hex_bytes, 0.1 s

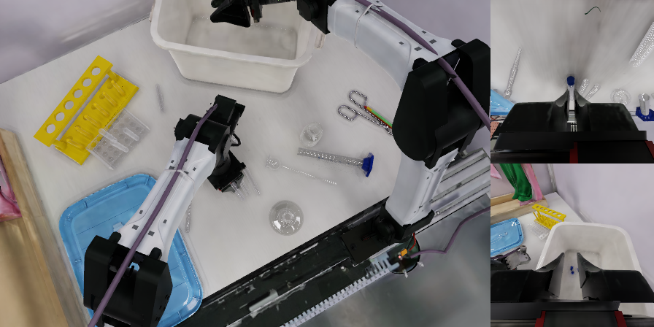R -61 526 421, -98 19 2, 3 2 100, 27. L -38 729 107, 7 100 -7, 79 -1 62, 11. Camera 741, -1 98 21, 100 1 0

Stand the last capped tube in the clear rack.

800800800800800800A5B7EC80876B7D683B82FFFF
